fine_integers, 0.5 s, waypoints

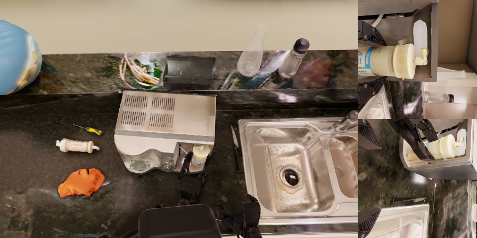R 268 -223 131, 80 13 -58, 14 -99 -1, 103. L 433 -108 143, 94 -34 -4, -34 -94 0, 56. Camera 37 -3 1291, 44 -2 -90, -2 -100 1
26753,-22289,13137,-27206,-1882,-13948,10300,43276,-10798,14257,20759,-3638,19988,5598

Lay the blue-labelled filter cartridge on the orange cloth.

26753,-22289,13137,-27206,-1882,-13948,10300,42020,-10757,15508,19600,-3766,21273,3537
